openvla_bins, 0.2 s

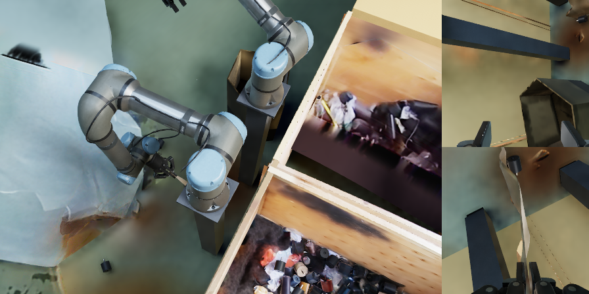R -229 136 1851, 59 53 61, 67 -74 0, 7. L -184 -639 1750, 57 77 29, -54 9 83, 72. Camera 2197, 0 -43 -90

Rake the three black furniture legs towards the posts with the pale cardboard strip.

132 122 132 129 129 128 0 128 128 128 128 128 128 211
